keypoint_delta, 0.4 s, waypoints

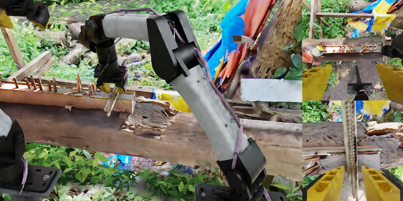R -124 430 683, 4 98 21, 99 -1 -16, 36. L -352 205 670, 6 89 46, 99 1 -14, 94. Camera 516, 0 57 82, 100 0 0

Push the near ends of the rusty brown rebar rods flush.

R496461475508498502489499505 L500500500
